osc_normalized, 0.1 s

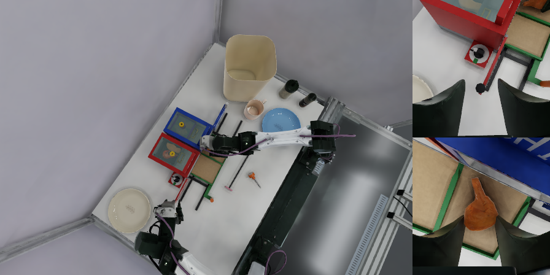R 425 -31 45, 49 29 -82, 50 -86 0, 44. L 461 271 154, 45 -74 -50, -85 -52 0, 50. Camera 405 95 986, 10 -15 -98, -84 -54 0

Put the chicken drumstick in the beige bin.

[-0.010, -0.020, 0.075, -0.006, 0.009, -0.005, 1.00, 0.000, 0.000, 0.000, 0.000, 0.000, 0.000, -0.15]
